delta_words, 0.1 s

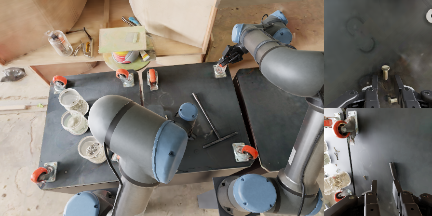R 291 874 667, -68 70 -22, 71 70 6, 24. L 93 1059 343, 0 100 0, -79 0 61, 25. Camera 1074, -2 90 43, 100 2 0

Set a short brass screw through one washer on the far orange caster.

R right 0 tipaway 0 open 1 L down 1 near 1 tipaway 0 close 2
